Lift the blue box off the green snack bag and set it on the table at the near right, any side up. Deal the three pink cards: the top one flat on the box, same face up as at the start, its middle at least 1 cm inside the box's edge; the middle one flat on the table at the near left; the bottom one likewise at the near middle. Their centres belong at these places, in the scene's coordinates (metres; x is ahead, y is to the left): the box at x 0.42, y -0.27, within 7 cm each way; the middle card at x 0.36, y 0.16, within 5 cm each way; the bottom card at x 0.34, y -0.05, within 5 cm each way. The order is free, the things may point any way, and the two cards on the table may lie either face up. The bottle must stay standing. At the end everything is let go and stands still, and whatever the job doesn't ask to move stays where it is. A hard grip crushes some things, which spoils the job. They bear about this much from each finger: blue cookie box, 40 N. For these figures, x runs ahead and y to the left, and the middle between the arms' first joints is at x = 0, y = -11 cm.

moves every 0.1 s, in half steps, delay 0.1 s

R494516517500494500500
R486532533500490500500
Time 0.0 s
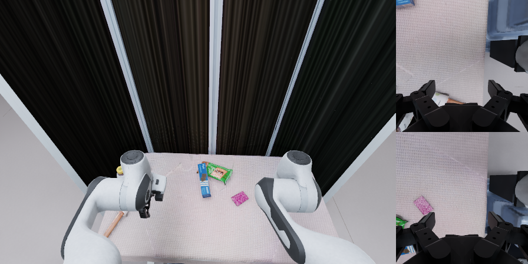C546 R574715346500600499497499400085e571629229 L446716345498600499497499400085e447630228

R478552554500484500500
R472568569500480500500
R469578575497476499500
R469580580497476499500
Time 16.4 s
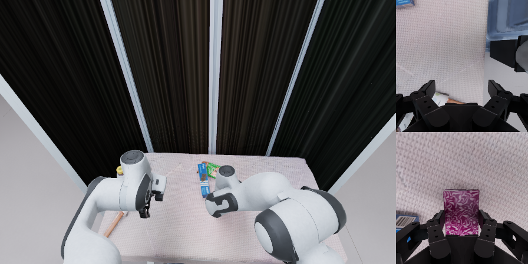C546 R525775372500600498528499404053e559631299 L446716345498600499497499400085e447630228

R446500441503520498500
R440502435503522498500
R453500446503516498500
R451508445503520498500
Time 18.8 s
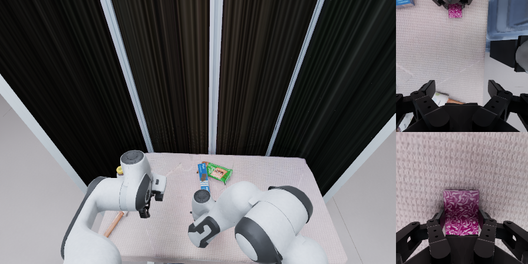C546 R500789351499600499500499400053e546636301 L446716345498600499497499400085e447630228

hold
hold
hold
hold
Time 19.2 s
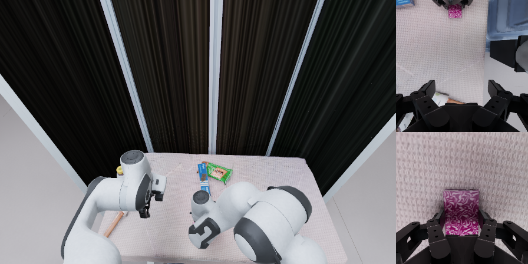C546 R500789351500600500499500400053e546636301 L446716345498600499497499400085e447630228

hold
R502498499500500500523
R502498499500500500523
R502498499500500500521
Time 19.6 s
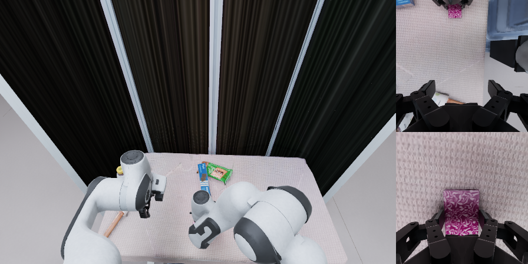C546 R500789351500600500499500400064e546636301 L446716345498600499497499400085e447630228

R502498499500500500512
hold
hold
hold
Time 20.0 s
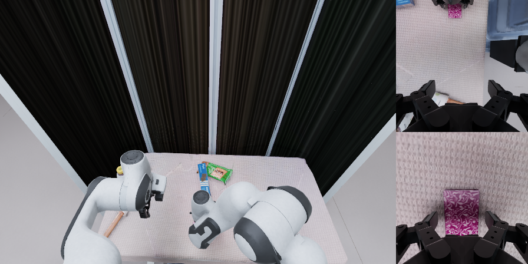C546 R500789351500600500499500400076e546635300 L446716345498600499497499400085e447630228

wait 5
R502482499
R502464499
R502418503
R504374507
R506368519497512499500
R507376533497522499500
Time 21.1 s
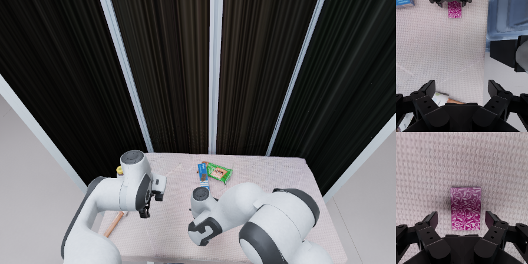C546 R500778354500600502498502400076e550632295 L446716345498600499497499400085e447630228

R507412544496536500500
R505446553494548501500
R502476564491554500500
R500494573491558500500
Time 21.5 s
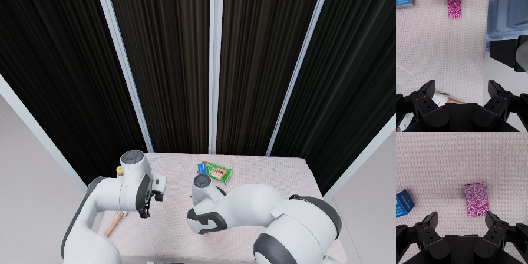C546 R501766362500600504478504402076e554628290 L446716345498600499497499400085e447630228

R496504583491558500500
R492510587491558500500
R490514588491558500500
R490514591492558502500
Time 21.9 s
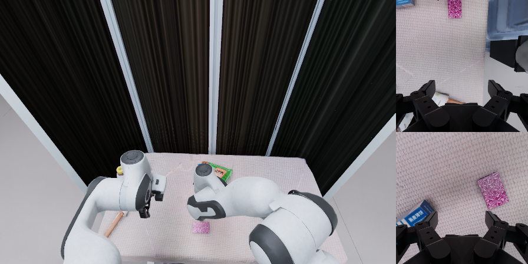C546 R503764373501600504455504411076e553630294 L446716345498600499497499400085e447630228

R488512592490560503500
R488510592490560503500
R488510592490560503500
R486510593492558502500
